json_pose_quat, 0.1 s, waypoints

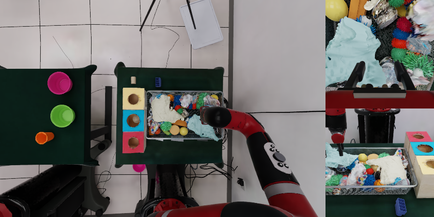R 591 -196 160, -1 1 -100, 100 7 -1, 45. Camera 628 50 1036, 1 -2 -100, -2 -100 2
{"arm": {"position": [0.591, -0.196, 0.160], "rotation": [0.005, -0.681, -0.732, -0.001], "gripper": 0.045}}

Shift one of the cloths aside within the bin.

{"arm": {"position": [0.569, -0.229, 0.163], "rotation": [0.003, -0.664, -0.748, -0.002], "gripper": 0.046}}
